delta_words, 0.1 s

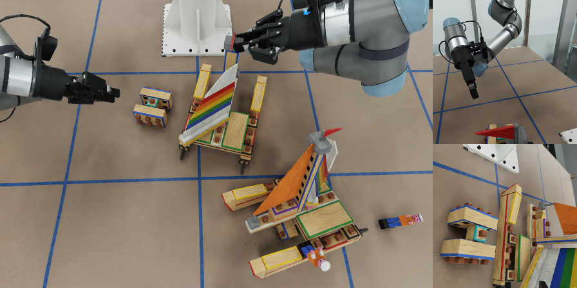R -238 611 405, 78 59 19, 61 -79 -7, 33. L 75 459 449, -85 49 20, 24 2 97, 25. Camera 816, 4 91 41, 100 -5 0

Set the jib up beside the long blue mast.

R right 0 close 1 L right 1 down 4 near 1 tipnear 1 tipleft 2 close 25
